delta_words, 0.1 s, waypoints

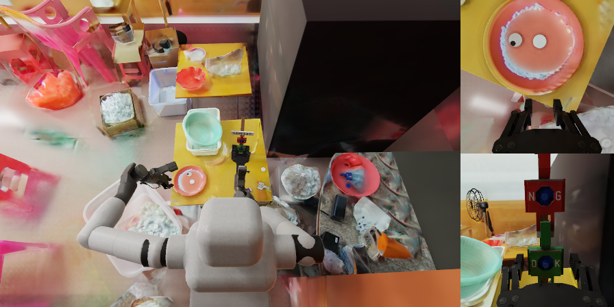R 61 1198 640, 6 -25 97, 100 0 -6, 63. L -328 1288 482, 38 91 18, 42 1 -91, 29. Camera 1414, 0 89 46, 100 0 0

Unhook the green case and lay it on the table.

R left 2 tipaway 0 close 23 L tipaway 0 open 1
